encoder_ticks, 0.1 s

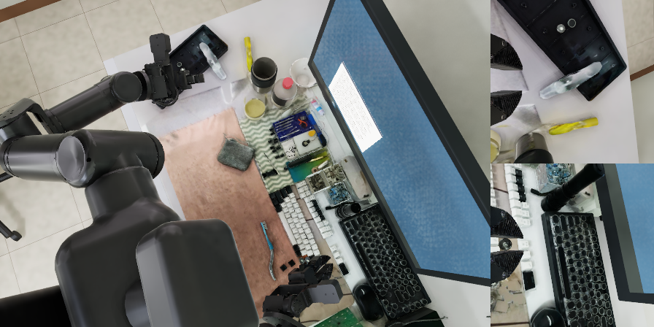R joints 19 -31 32 -117 -48 17 -40, 340 -125 104, 71 11 -69, -4 -98 -19, 14. L joints 51 27 35 -111 99 20 34, 201 557 124, 47 28 -84, 86 -38 35, 25. Camera 144 23 1199, 8 20 -98, 92 -40 0
2266,1698,2407,721,1501,2239,1591,14,2629,2350,2447,785,3176,2276,2436,25

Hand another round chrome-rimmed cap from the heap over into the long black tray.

2311,1629,2435,701,1544,2129,1785,0,2691,2349,2512,769,3337,2383,2338,26
